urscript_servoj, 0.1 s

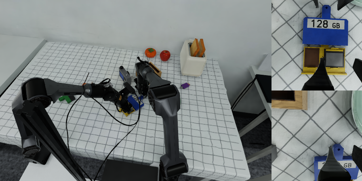R joints 24 124 -95 -3 66 72, 393 -131 35, 1 -4 -100, -70 -71 3, 37. L joints -52 111 -73 5 30 -14, 289 -58 51, 29 -30 -91, -69 -72 2, 54. Camera -158 -172 766, 61 9 -78, 16 -99 1
servoj([0.4105, 2.1592, -1.6602, -0.0464, 1.1494, 1.2507]) # right
rq_move(159) # right
servoj([-0.9043, 1.9446, -1.2784, 0.0932, 0.5305, -0.2382]) # left
rq_move(118) # left

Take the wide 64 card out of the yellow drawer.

servoj([0.3537, 2.1104, -1.6986, -0.0442, 1.1643, 1.2511]) # right
rq_move(157) # right
servoj([-0.9043, 1.9454, -1.2803, 0.0909, 0.5319, -0.2363]) # left
rq_move(116) # left
